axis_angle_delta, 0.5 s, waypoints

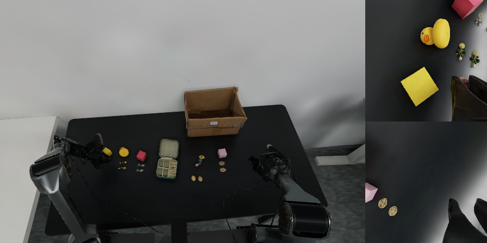R 239 -369 139, 15 -21 -97, -80 -61 1, 26. L 379 330 49, 8 -56 -82, -91 -38 17, 13. Camera -80 -5 1050, 55 -4 -83, -5 -100 1

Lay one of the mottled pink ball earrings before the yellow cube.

right position: 0.0 0.0 0.0; rotation: 0.19 0.82 -0.54 0.1; gripper: 2.5
left position: -0.3 1.9 -1.9; rotation: -0.31 0.68 0.66 1.5; gripper: 0.9
